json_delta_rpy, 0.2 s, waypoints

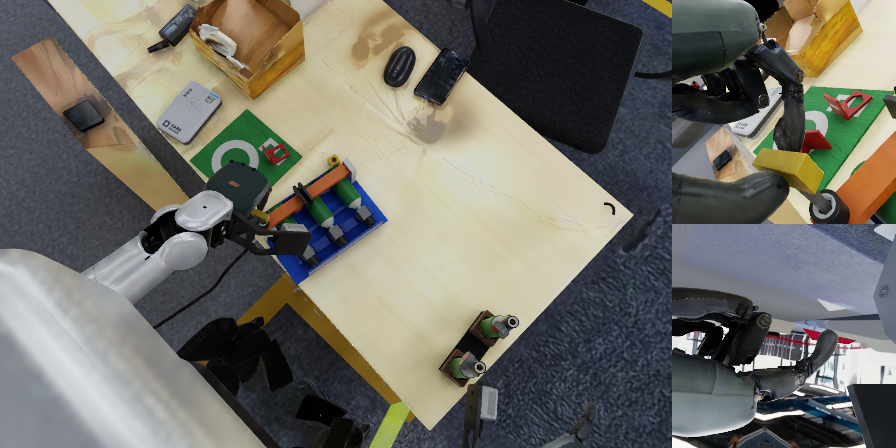R 323 -330 174, 55 -15 -82, 81 -14 57, 97, tips 24 51 126, -1 198 134, -23 94 76, -48 99 82, -69 120 74. L 291 238 110, -1 1 -100, -96 -28 0, 9, tips 20 -67 81, 8 -126 132, -18 -102 65, -33 -120 76, -54 -128 64. Camera 180 -41 901, 23 20 -95, 66 -75 0

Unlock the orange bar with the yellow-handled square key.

{"left": {"position": {"x": 0.1, "y": 0.6, "z": 0.4}, "rotation": {"roll": -0.5, "pitch": -0.1, "yaw": -3.9}, "grip": 0.00, "thumb": {"thumb_x": 0.0, "thumb_y": 0.1, "thumb_z": -0.1}, "index": {"index_x": 0.0, "index_y": -0.2, "index_z": 0.2}}}
